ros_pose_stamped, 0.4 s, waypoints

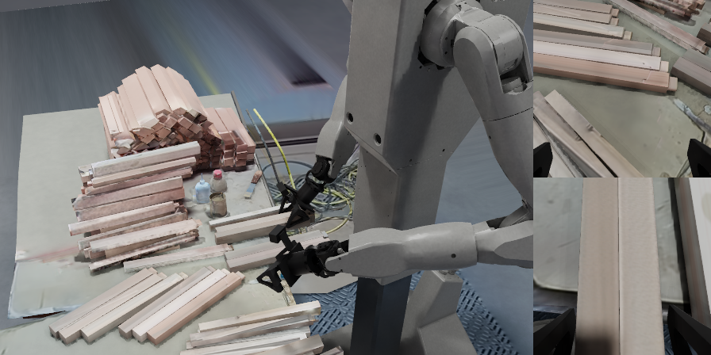R 167 -331 30, 64 -10 -76, -15 -99 0, 63. L 416 38 214, 41 -71 -58, -87 -50 0, 90. Base. Camera 974 1095 1315, -38 -73 -56, -89 46 0
right_pose: {position: {x: 0.1674, y: -0.3309, z: 0.0296}, orientation: {x: 0.936, y: -0.070, z: 0.343, w: 0.026}}
right_gripper: {position: 0.0630}
left_pose: {position: {x: 0.4164, y: 0.0378, z: 0.2144}, orientation: {x: 0.768, y: -0.445, z: 0.399, w: 0.229}}
left_gripper: {position: 0.0897}
base: {forward: 0.0000, left: 0.0000, turn_left: 0.000}

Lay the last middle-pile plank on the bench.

right_pose: {position: {x: 0.1675, y: -0.3462, z: 0.1398}, orientation: {x: 0.937, y: -0.072, z: 0.340, w: 0.027}}
right_gripper: {position: 0.0640}
left_gripper: {position: 0.0900}
